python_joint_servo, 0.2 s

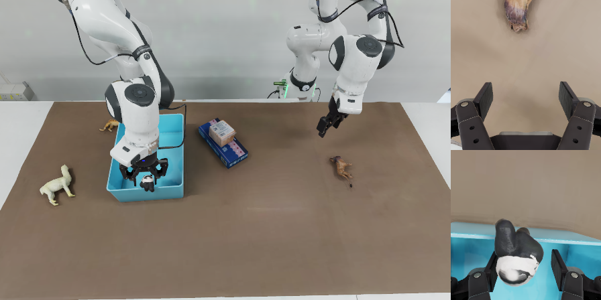R joints -8 17 26 -111 -24 129 23, 611 -253 102, 15 -15 -98, 17 -97 17, 60. L joints -1 -20 -6 -147 -2 130 -35, 420 391 125, 2 1 -100, 55 -83 1, 75. Camera 1044 -27 873, -59 4 -81, 3 100 3
right.servo_j([-0.144, 0.297, 0.458, -1.939, -0.416, 2.255, 0.399])
right.gripper.move(0.060)
left.servo_j([-0.012, -0.341, -0.103, -2.573, -0.035, 2.264, -0.618])
left.gripper.move(0.075)

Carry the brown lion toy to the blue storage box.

right.servo_j([-0.140, 0.306, 0.459, -1.925, -0.419, 2.250, 0.401])
left.servo_j([0.023, -0.183, -0.055, -2.468, -0.016, 2.298, -0.533])
left.gripper.move(0.074)
